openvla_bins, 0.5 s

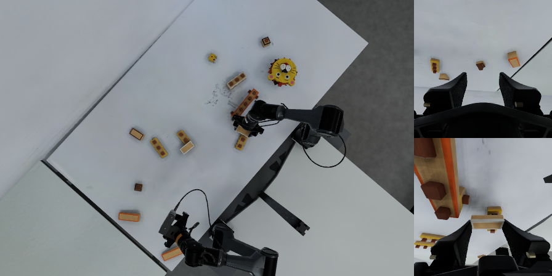R 163 -32 1298, -17 37 91, 89 45 -2, 63. L -151 331 1160, -48 -26 84, -51 86 -3, 54. Camera 1340, 0 -4 -100

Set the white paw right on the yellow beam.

128 127 122 126 127 128 57 128 128 128 128 128 128 139
